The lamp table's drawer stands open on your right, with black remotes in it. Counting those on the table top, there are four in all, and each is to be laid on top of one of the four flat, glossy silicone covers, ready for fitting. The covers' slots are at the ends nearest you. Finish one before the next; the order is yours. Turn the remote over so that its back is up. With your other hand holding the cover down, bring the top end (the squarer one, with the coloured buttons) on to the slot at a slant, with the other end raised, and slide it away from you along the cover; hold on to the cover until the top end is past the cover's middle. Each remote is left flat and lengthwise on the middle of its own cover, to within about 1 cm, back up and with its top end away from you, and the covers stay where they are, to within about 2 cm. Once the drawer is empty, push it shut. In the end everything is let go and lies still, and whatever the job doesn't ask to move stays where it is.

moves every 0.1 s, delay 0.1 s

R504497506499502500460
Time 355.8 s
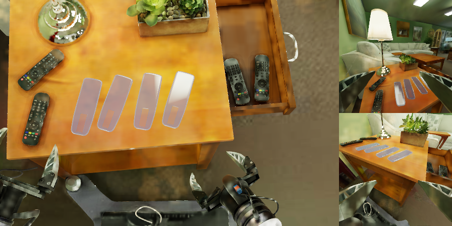C574 R526766293458554573586497552108e604669209 L427715300532507594595499468108e432675164

R508494511497503499460
R518485528495507498463
R526478540493511498482
R532478552492513498493
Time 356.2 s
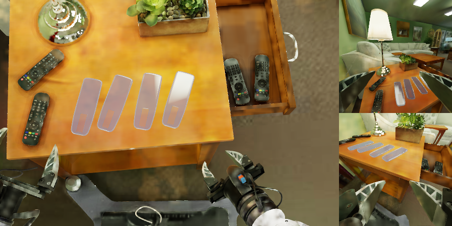C574 R529766296463559571588499547066e606667211 L427715300532507594595499468108e432675164

R534484556491514498500
R537493559491515497500
R537501559491515497500
R537505558491515497500
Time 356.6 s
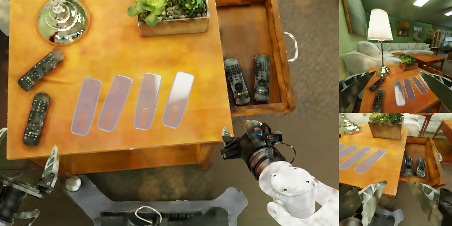C574 R545762319481573566596501526059e604668219 L427715300532507594595499468108e432675164

R537505559491515497500
R537506558490516498500
R538506558490516498500
R533514550491514498500
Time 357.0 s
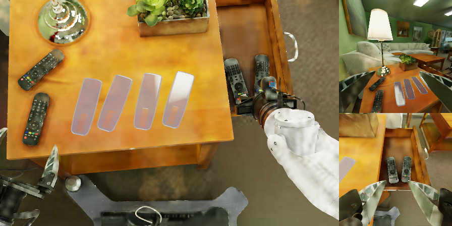C574 R559766340497583556600499506059e595675233 L427715300532507594595499468108e432675164

R527524541493511498500
R515537522495506499500
R507544508497503499500
R503537499
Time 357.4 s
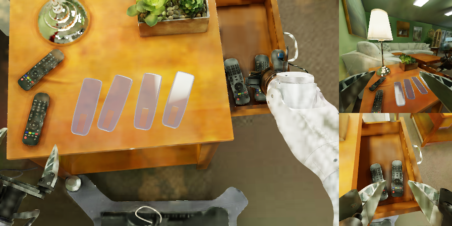C574 R568776354505587550600498493059e582678248 L427715300532507594595499468108e432675164

R501526498
R501511500
R501504500
hold
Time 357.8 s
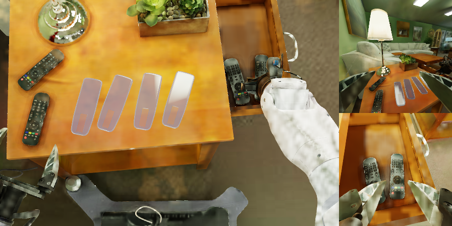C574 R568785354506587548600497492059e576679252 L427715300532507594595499468108e432675164

hold
hold
hold
R501506502502500500500
R502512502503500500500
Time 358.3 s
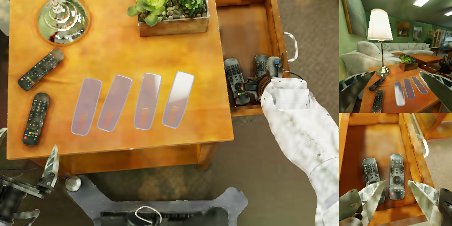C574 R568785354506587549600497492059e575679252 L427715300532507594595499468108e432675164

R502520499
R502523499501500500500
R501520500
R502518498
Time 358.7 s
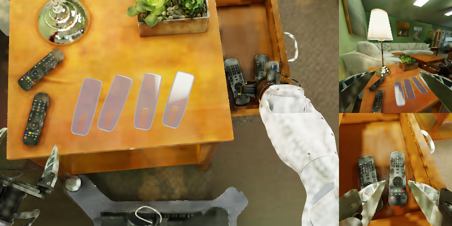C574 R568792355506585552600498493059e570680255 L427715300532507594595499468108e432675164

R501509499500500500460
R501503499500500500460
R501501499500501500460
R501501499500501499460
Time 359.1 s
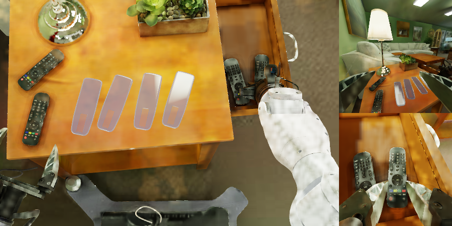C574 R569795355506585552600498493042e566679257 L427715300532507594595499468108e432675164

R499493499500500500460 L505500502498501501460
R497484499500500500460 L510500504496503502460
R497464499 L524499508492507504470
R494448498 L535500511488510506489
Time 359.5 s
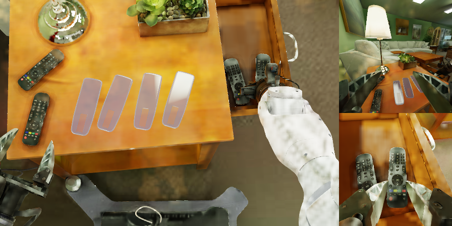C574 R569793354507585551600497492042e570680255 L429715300533510594594499467076e431675164

R494437493504497500490 L545497512484513505500
R495435487508494499490 L548496511480514504500
R482449478516487495490 L545493509478514501500
R468462475524481491490 L541493507478514498500
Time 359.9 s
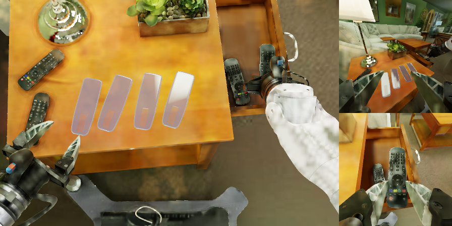C574 R566767351506580559600495497042e588678240 L446717304548540578587491451066e420675169

R456478467525478491490 L535494505477512495500
R457483466524478491490 L530494503477511494500
R459484468524479491490 L525495501477509493500
R459485469524480491490 L521497500477508492500
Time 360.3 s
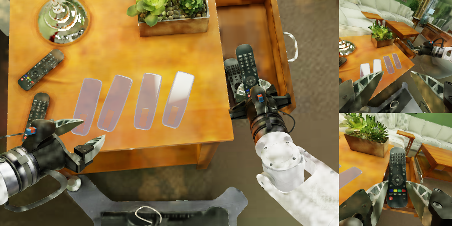C574 R551754342493552585595477522042e598675226 L460717304563559551577465446066e406678188

R460485469524480491490 L518497498476507490500e452472554
R462486470524480490490 L514501496476506491500
R464487471524481490490 L510506491473506491500e451445557
R463486472524481491490 L507507490472505491500e466450557
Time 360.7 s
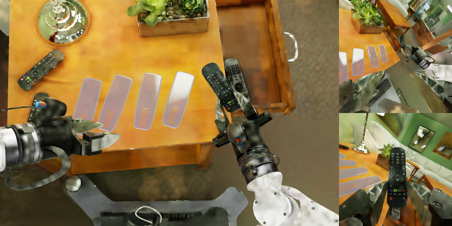C574 R534745331470519594581454535042e598676221 L469714302577559524563437455066e392669208

R463485472524481491490 L502508491474504492500
R464484474525481491490 L504505490475504490500
R464482476526480491490 L504503491475503490500e497469547
R465482477525481490490 L501503492476502491500e502470547
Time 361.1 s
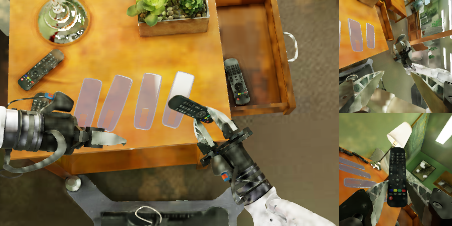C574 R517737319444491582563431535042e593680222 L473715297587549498548415480066e384655228

R465481478525481491490 L501503491477502491500
R463480478526481491490 L499504492478501491500e511479543
R466481481525482492490 L498504494485501495500
R468482482523483493490 L496505497491501498500
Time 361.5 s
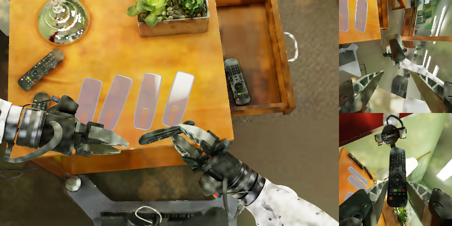C574 R502729308421474555544413521042e588683229 L474715293593534484535406505066e385647243

R478487488516488494490 L499501500496500499500
R485490493511493496490 L500502500
R493494496506497499490 Le501493506
R498496500 Le501494505
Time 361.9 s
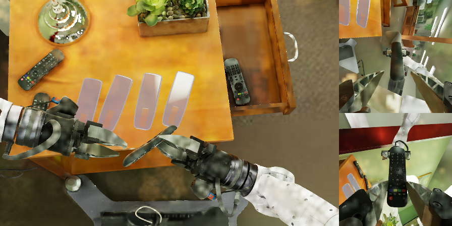C574 R493724303412470536535407508042e585683235 L474716293593531482534406510066e387645247

hold
R500498501
R500498500
R500498500
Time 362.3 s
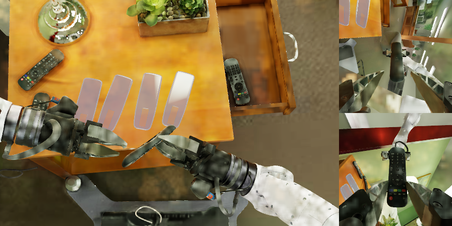C574 R493724302411470536535407507042e585683236 L474716293593532482534406510066e387644247

hold
hold
hold
L505501498
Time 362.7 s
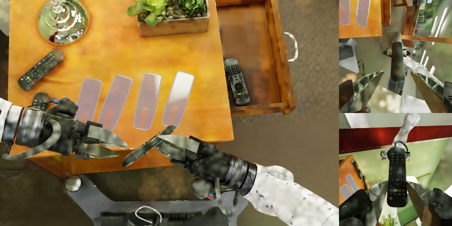C574 R493724303412470536535407507042e585683236 L474716293593532482534407510066e387644248

L509502497499500501500
L516504494
L520505493
L518504493e504495509
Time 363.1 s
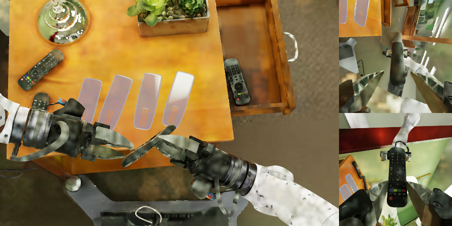C574 R493724302412469536535407507042e585683236 L478717292593533482535407511066e387644248

L513504495e504493510
L505504497499501501460
L502502499499500501460
L499501501500500501460
